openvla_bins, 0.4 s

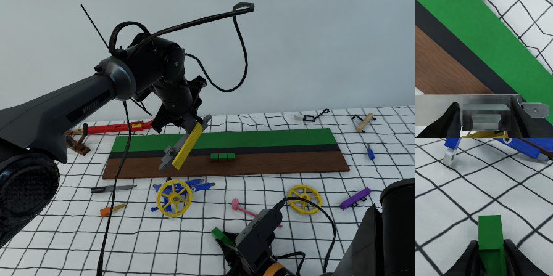R 33 214 551, -58 -20 79, 72 -58 39, 15. L -49 -45 600, 12 36 92, 67 -72 19, 31. Camera 550, -5 -72 -70

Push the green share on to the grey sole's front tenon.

128 122 122 128 127 128 13 129 131 129 127 139 141 53
